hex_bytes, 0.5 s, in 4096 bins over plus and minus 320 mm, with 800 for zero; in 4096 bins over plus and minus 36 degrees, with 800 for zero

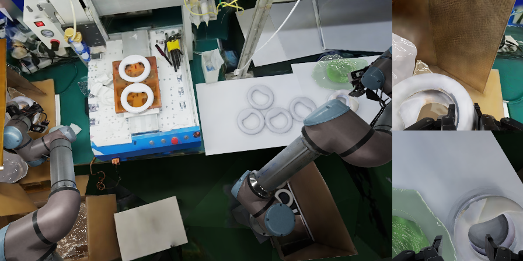R 750 1134 535, -1 100 -2, -42 -2 -91, 61. L -776 1145 452, -25 68 69, 93 -1 36, 27. Camera 1220, 0 96 28, 100 0 0

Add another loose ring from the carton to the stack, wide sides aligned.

8008008008008008004F881380D7ED804854809FFC
